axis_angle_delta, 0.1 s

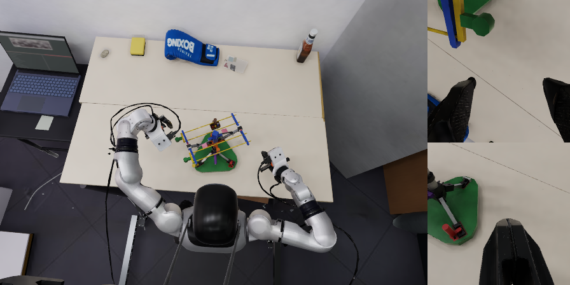R 275 -176 172, 72 48 -50, 56 -83 0, 0. L 316 208 235, 16 -21 -96, -55 79 -27, 59. Camera -13 14 1079, 33 1 -94, 6 -100 1

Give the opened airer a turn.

right position: 0.0 0.0 0.0
left position: -0.5 0.9 -0.6; rotation: 0.58 0.47 -0.66 0.8; gripper: 6.0
